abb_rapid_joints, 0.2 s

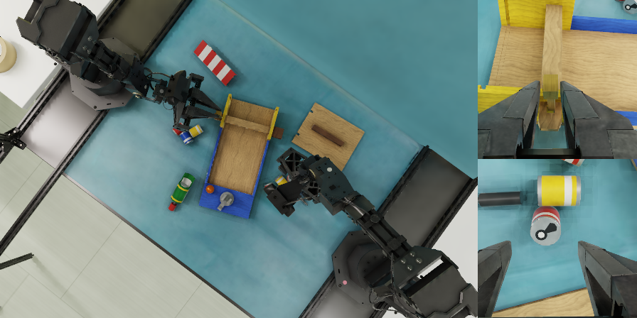R joints -17 5 30 10 57 -101, 74 -147 81, -14 4 -99, 22 98 1, 48. L joints 10 6 73 -11 -61 -3, 91 135 93, 32 -89 -31, -93 -36 8, 10. Camera -27 -23 1068, 5 3 -100, 59 -81 0
T_ROB_R: MoveAbsJ [-17.1,4.8,30.3,10.1,56.5,-101.0], vmax, fine, tool0;
T_ROB_R: g_MoveTo 47.5;
T_ROB_L: MoveAbsJ [9.6,6.2,72.9,-10.8,-61.3,-3.3], vmax, fine, tool0;
T_ROB_L: g_MoveTo 10.4;

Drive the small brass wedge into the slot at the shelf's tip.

T_ROB_R: g_MoveTo 48.2;
T_ROB_L: MoveAbsJ [8.9,6.4,72.5,-12.0,-60.5,-0.1], vmax, fine, tool0;
T_ROB_L: g_MoveTo 0.0;
